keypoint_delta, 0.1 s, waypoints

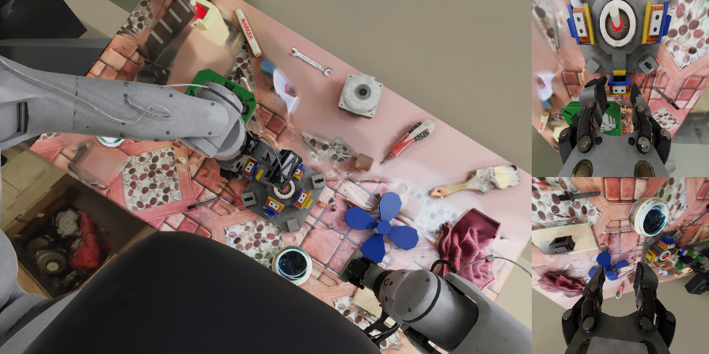R 167 938 -30, -25 96 16, -80 -29 52, 52. L -36 1021 178, 23 97 -13, -52 1 -85, 37. Camera 1078, 0 99 15, 100 0 0

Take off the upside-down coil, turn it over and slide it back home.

R500500500496498502503501497 L499504500519500531481501468
